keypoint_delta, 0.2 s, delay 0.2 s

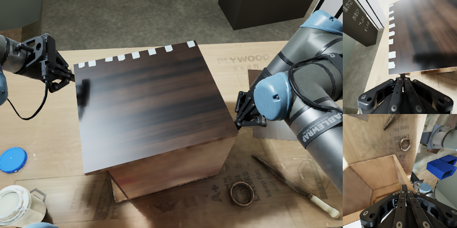R 173 578 301, -42 85 -31, 15 -27 -95, 0. L -297 579 471, 46 83 31, 16 27 -95, 1. Camera 902, 0 86 51, 100 0 0

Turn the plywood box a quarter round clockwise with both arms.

R498499486495499503492501511 L505498511501499503504501494
